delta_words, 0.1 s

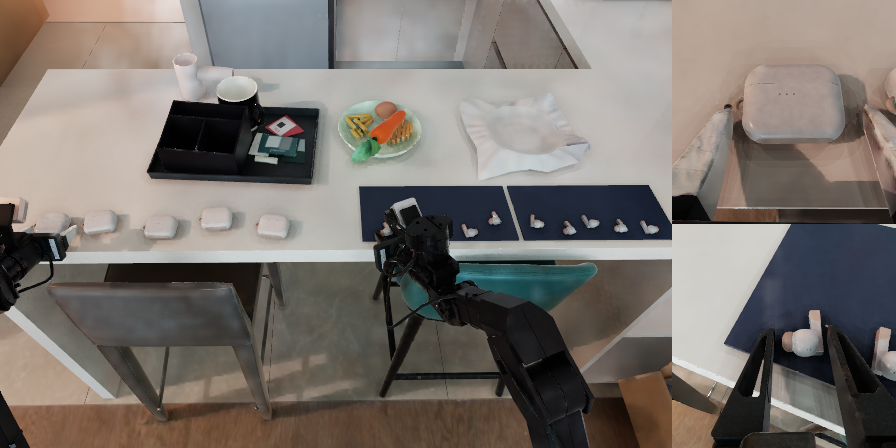R 106 736 558, -37 42 83, 91 0 41, 34. L -551 737 562, -3 44 90, 100 0 3, 78. Camera 749, 1 79 62, 100 -1 0

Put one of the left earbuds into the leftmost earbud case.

R left 2 down 2 near 1 tipaway 0 close 34 L left 1 away 2 tipaway 0 close 39
